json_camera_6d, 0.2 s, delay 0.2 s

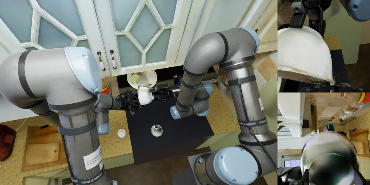R 82 8 914, -96 11 25, 27 52 81, 72. L 18 74 916, 77 11 63, 17 91 -37, 11. Camera 1561, 0 -53 -85
{"right": {"position": [0.082, 0.008, 0.914], "rotation": [0.039, -0.845, 0.533, 0.272, 0.523, 0.808], "gripper": 0.072}, "left": {"position": [0.018, 0.074, 0.916], "rotation": [0.619, -0.395, -0.679, 0.175, 0.912, -0.371], "gripper": 0.011}}

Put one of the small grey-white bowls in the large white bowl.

{"right": {"position": [0.082, 0.008, 0.914], "rotation": [0.039, -0.844, 0.535, 0.272, 0.524, 0.807], "gripper": 0.087}, "left": {"position": [0.018, 0.074, 0.916], "rotation": [0.617, -0.395, -0.680, 0.175, 0.912, -0.371], "gripper": 0.000}}
